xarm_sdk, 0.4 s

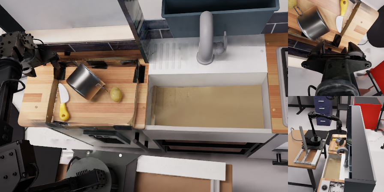R 255 138 164, 14 20 -97, -46 88 12, 52. Camera 10 -251 700, 31 23 -92, 11 -97 -20
arm.set_servo_cartesian([254.8, 137.6, 163.9, 173.2, 12.3, -153.9])
arm.set_gripper_position(850)

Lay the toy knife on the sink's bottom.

arm.set_servo_cartesian([223.1, 138.1, 142.8, 172.8, 7.5, -159.0])
